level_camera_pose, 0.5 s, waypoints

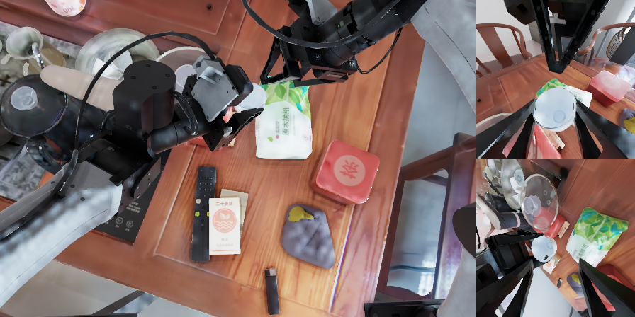R 78 439 240, -55 83 -7, 81 55 22, 68. L 21 474 221, 79 38 49, 52 1 -85, 54. Camera 626, 2 97 25, 100 -2 0
R519610310445583493581555522068 L505618305579538549552501415054

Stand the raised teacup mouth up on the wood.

R518611309445583492581555521068 L506618306581535547549502413048
